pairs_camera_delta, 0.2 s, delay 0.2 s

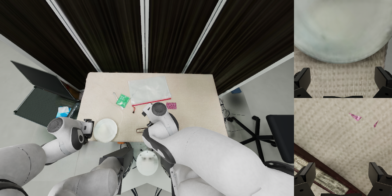R 54 169 789, 0 37 93, 69 -67 27, 69. L -411 238 784, 0 36 93, 0 93 -36, 85. Camera 866, 0 -36 -93

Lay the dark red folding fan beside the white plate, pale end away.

R: position x=+18 y=+21 z=-14 rotation rx=+0.4 ry=-7.6 rz=-19.5 | L: position x=-7 y=-2 z=+7 rotation rx=-0.1 ry=-0.2 rz=+0.7 grip=+1
